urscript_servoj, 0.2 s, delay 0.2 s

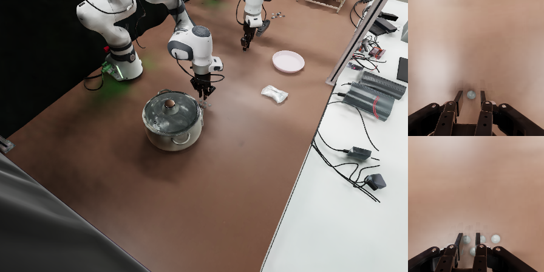R joints -18 16 20 -146 -16 162 -72, 454 -480 31, 2 0 -100, 100 -5 2, 23. L joints -38 48 -15 -87 16 132 -55, 470 -3 32, 1 1 -100, -6 -100 -1, 32. Camera 857 -1143 855, -28 47 -84, 85 52 0
servoj([-0.3151, 0.2850, 0.3500, -2.5470, -0.2805, 2.8275, -1.2530]) # right
rq_move(187) # right
servoj([-0.6550, 0.8291, -0.2621, -1.5215, 0.2716, 2.3090, -0.9525]) # left
rq_move(163) # left

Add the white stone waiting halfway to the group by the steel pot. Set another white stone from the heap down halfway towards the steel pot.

servoj([-0.2201, 0.1709, 0.5126, -2.4871, -0.1620, 2.6370, -1.1304]) # right
rq_move(157) # right
servoj([-0.4645, 0.5007, -0.2987, -1.9487, 0.2084, 2.4101, -0.8138]) # left
rq_move(165) # left
